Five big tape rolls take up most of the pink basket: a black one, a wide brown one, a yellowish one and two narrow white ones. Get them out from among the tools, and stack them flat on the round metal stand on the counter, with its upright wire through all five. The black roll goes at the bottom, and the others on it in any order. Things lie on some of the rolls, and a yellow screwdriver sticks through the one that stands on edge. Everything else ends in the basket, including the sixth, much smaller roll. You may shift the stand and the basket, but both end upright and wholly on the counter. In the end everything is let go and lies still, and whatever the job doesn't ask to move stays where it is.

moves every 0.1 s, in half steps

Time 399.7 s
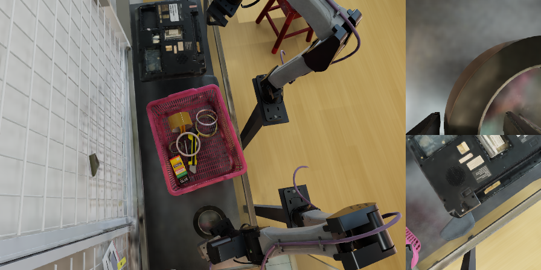C574 R511656394459588523544497590089 L514730226463593503453479585041

L498442500
L500414500
L504400501
L512386502
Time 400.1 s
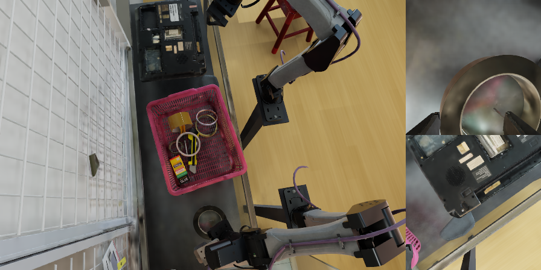C574 R511656394459588523544497590089 L511716226460592502453478586041

L521380505
L525372506501500492500
L529368507501500492500
L530372515501502492500
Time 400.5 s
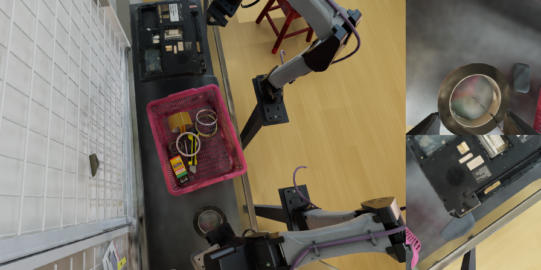C574 R511656394459588523544497590089 L509694225458591501454477586041

L531374523501504492500
L514408563496512497500
L499440599493518505500
L484494627488522510500
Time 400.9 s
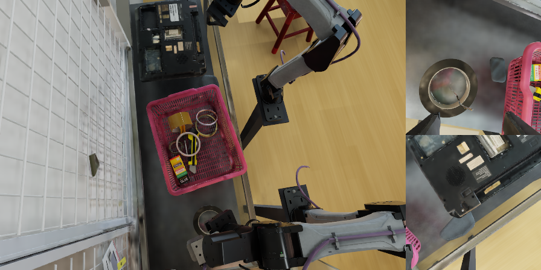C574 R511656394459588523544497590089 L508679238457590505464478591041

L470518627485518518500
L455530620483514528496
L441534616485512534500
L427530616486512538500
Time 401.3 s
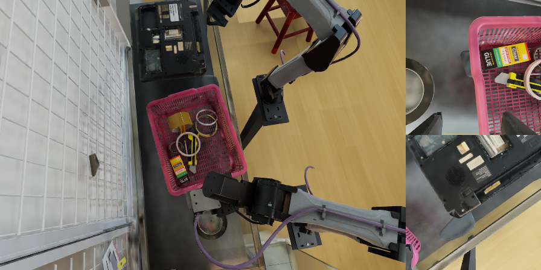C574 R511656394459588523544497590089 L505685261451587506482483597038

L419532619486512538500
L416528622485514542500
L415522626487516545500
L414526620490516549495
